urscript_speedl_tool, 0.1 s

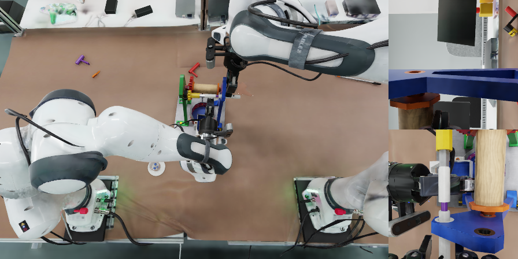R 112 623 365, -4 96 -28, 8 29 95, 27. L 49 718 403, 9 -10 99, 1 100 10, 0. Camera 930, -3 94 33, 100 3 0

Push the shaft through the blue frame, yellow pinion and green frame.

speedl(in_tool([0.000, 0.000, 0.000, 0.00, 0.00, 0.00]), a=5) # right
rq_move(174) # right
speedl(in_tool([0.000, 0.000, 0.000, 0.00, 0.00, 0.00]), a=5) # left
rq_move(255) # left
